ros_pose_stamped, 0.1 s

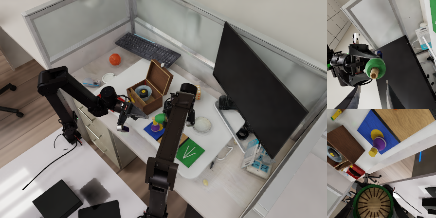R 283 -61 200, 0 53 -85, -70 -61 -38, 42. L 245 18 179, 28 -95 12, 45 2 -89, 36. Camera -150 -491 1063, 43 43 -79, 71 -70 0
right_pose: {position: {x: 0.2832, y: -0.0608, z: 0.1996}, orientation: {x: -0.892, y: 0.361, z: 0.103, w: 0.253}}
right_gripper: {position: 0.0418}
left_pose: {position: {x: 0.2448, y: 0.0185, z: 0.1786}, orientation: {x: 0.058, y: 0.662, z: -0.697, w: 0.270}}
left_gripper: {position: 0.0360}

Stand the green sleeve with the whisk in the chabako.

right_pose: {position: {x: 0.2815, y: -0.0599, z: 0.1986}, orientation: {x: -0.892, y: 0.361, z: 0.107, w: 0.252}}
right_gripper: {position: 0.0303}
left_pose: {position: {x: 0.2449, y: 0.0185, z: 0.1787}, orientation: {x: 0.058, y: 0.662, z: -0.697, w: 0.270}}
